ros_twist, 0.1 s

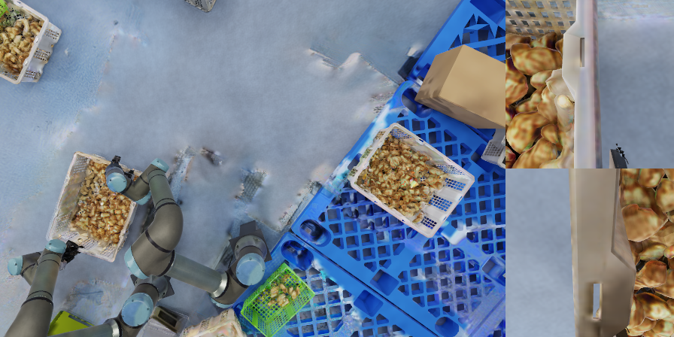R 604 260 160, 28 36 -89, -74 68 4, 16. L 259 580 172, -26 -34 -91, -74 67 -4, 15. Camera 549 -442 1749, -13 3 -99, -34 -94 1

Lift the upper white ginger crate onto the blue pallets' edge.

right_twist: {linear: {x: -0.012, y: -0.054, z: 0.023}, angular: {x: 0.02, y: 0.01, z: -0.11}}
right_gripper: {position: 0.000}
left_twist: {linear: {x: 0.026, y: -0.008, z: 0.021}, angular: {x: 0.02, y: 0.01, z: -0.14}}
left_gripper: {position: 0.000}
